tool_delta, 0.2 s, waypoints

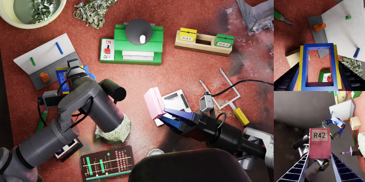R 74 952 161, -88 -24 40, -32 94 -15, 54. L -198 1016 278, -43 79 44, -18 -55 82, 86. Camera 1120, 0 97 23, 100 0 0

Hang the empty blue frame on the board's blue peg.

R501500499500500500460 L502511500496503449459
